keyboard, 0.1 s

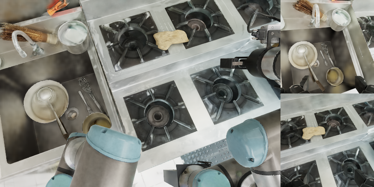R 312 546 309, -2 86 50, 100 0 4, 88. L -475 572 217, 18 92 36, 97 -23 11, 88. Camera 1318, 1 94 35, 100 -1 0

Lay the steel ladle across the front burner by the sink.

L> f28 w8 k2 l1
